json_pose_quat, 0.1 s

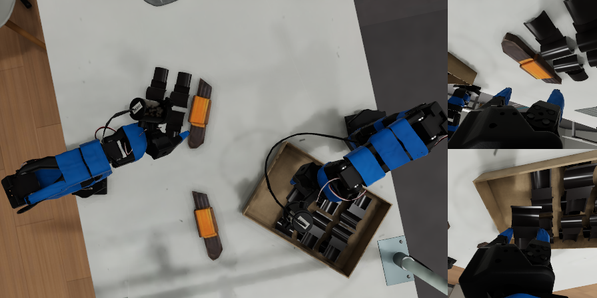R -88 -139 86, -14 30 -94, -77 -64 -9, 40. L 70 90 85, 20 -68 -70, 86 47 -21, 54. Camera 1 4 710, 2 0 -100, -14 -99 -1
{"right": {"position": [-0.088, -0.139, 0.086], "rotation": [0.107, -0.895, 0.413, 0.127], "gripper": 0.040}, "left": {"position": [0.070, 0.090, 0.085], "rotation": [0.270, 0.436, 0.813, -0.277], "gripper": 0.054}}

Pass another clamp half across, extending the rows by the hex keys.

{"right": {"position": [-0.071, -0.098, 0.107], "rotation": [0.210, -0.824, 0.471, 0.234], "gripper": 0.018}, "left": {"position": [0.038, 0.068, 0.100], "rotation": [0.365, 0.490, 0.695, -0.379], "gripper": 0.058}}
